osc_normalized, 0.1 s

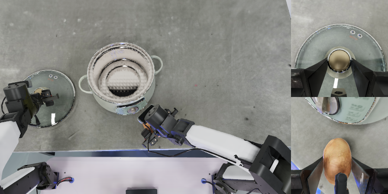R 191 -62 31, 28 30 -91, 72 -69 0, 53. L 301 361 57, 62 13 -78, 21 -98 0, 45. Camera -12 -36 913, 34 0 -94, 1 -100 0

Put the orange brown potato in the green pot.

[0.000, 0.000, 0.000, 0.000, 0.000, 0.000, 0.72, -0.009, -0.003, -0.011, 0.002, 0.008, -0.001, -0.49]
